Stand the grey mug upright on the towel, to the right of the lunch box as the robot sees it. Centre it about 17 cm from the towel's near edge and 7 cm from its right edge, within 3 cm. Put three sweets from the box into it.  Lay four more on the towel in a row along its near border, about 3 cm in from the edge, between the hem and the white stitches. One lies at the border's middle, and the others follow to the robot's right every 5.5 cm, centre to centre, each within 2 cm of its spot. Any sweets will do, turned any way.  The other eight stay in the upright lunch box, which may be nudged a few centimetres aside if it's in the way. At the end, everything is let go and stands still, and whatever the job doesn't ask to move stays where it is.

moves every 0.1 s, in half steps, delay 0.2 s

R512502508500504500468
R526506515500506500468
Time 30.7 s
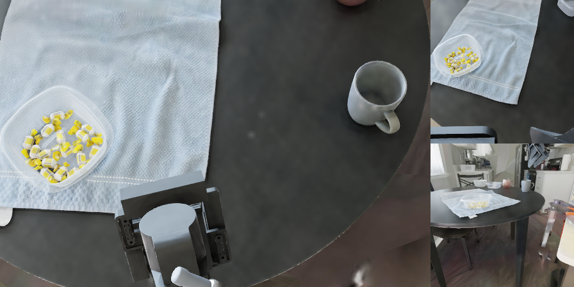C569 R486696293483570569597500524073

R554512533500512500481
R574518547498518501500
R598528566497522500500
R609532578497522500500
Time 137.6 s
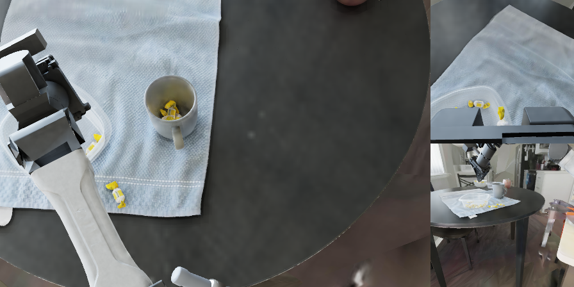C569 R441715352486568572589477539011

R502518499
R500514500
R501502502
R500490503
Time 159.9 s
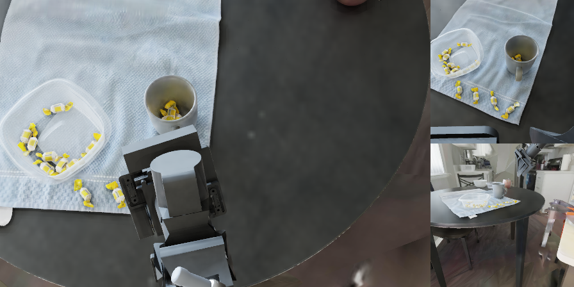C569 R484707309477573564594501533072

R500498497
hold
hold
hold
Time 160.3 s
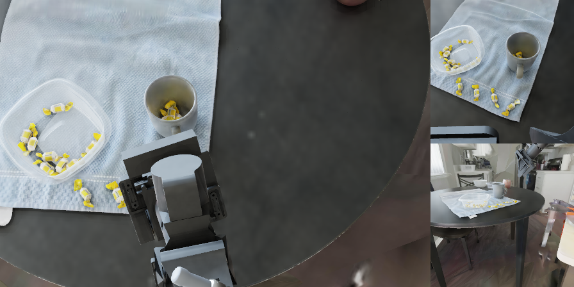C569 R484708307476573564594501534072

hold
hold
hold
hold
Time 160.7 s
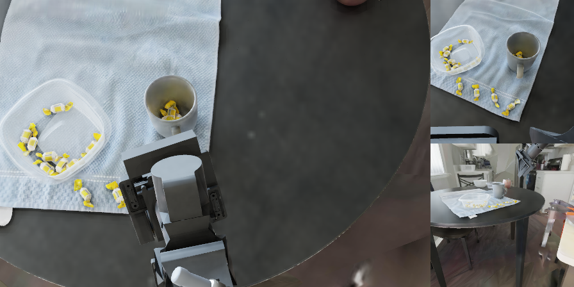C569 R484708307476573563594501534072

hold
hold
hold
hold
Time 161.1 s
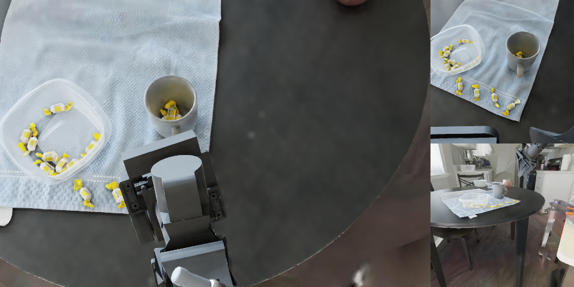C569 R484708307476574563594501534072

hold
hold
hold
hold
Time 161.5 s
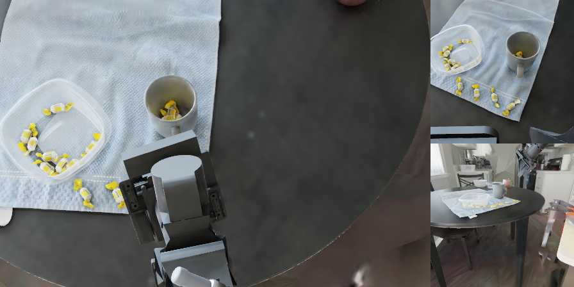C569 R484708307476574563594501534072

done
